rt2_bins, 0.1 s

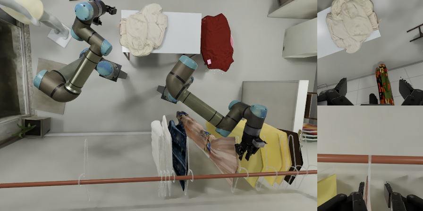R -197 -696 1065, -91 -32 -26, -33 94 1, 37. L 374 355 785, 51 -2 -86, 3 100 -1, 88. Camera 4 -11 1910, -10 -14 -99, 35 -93 9

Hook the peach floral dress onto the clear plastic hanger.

0 129 127 128 127 128 128 150 128 128 128 128 128 128 0
